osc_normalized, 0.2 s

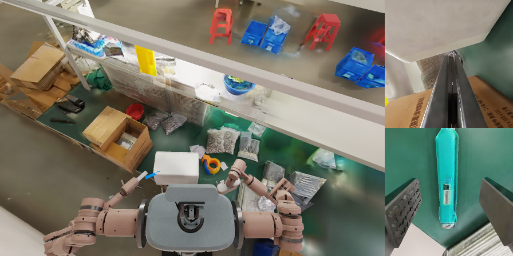R 266 -235 63, 0 0 -100, 42 -91 0, 56. L 376 296 105, 78 -60 -18, 1 30 -95, 0. Camera -127 14 1442, 55 -2 -84, 1 -100 3

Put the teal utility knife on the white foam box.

[0.000, -0.002, -0.131, -0.001, 0.003, 0.000, -0.34, 0.000, 0.000, 0.000, 0.000, 0.000, 0.000, 1.00]
